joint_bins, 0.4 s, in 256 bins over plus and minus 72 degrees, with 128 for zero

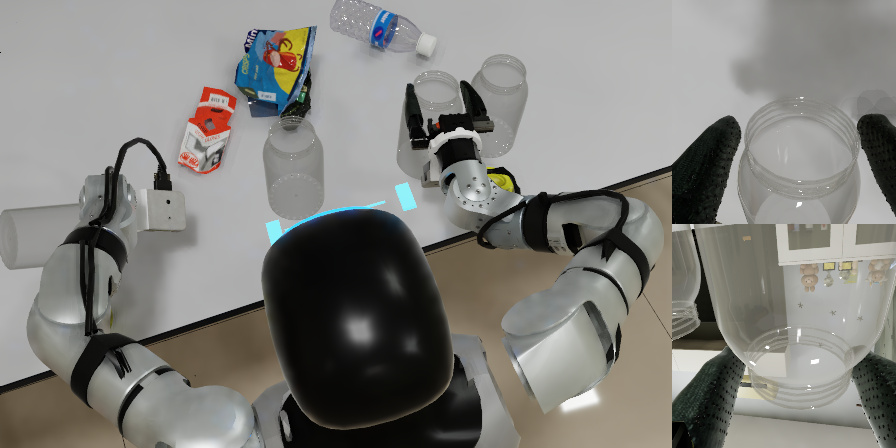R joints -47 -56 80 5 -101 37 48, 419 -209 156, 99 -14 -7, 14 99 8, 61. L joints -81 52 -98 32 -4 18 -47, 402 229 42, 41 13 -90, -91 17 -39, 68. Camera -213 107 967, 50 -15 -85, -28 -96 0

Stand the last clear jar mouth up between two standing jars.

129 134 128 139 129 130 121 172 126 130 128 126 128 128 126 202
